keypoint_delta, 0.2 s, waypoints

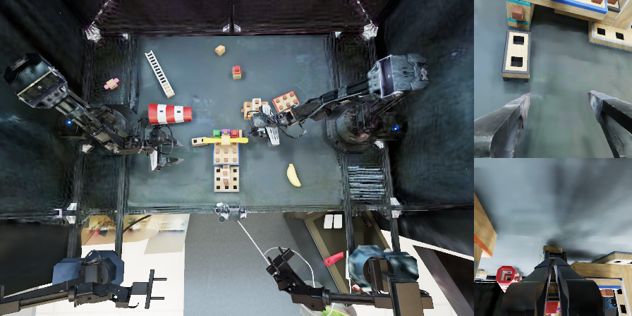R 58 989 281, -70 70 -14, 21 1 -98, 3. L -206 984 207, 84 55 0, 15 -21 -97, 54. Camera 1035, 1 98 19, 100 -1 0

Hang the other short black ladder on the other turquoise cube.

R500500500501500496499500504 L491510513502507512500489524
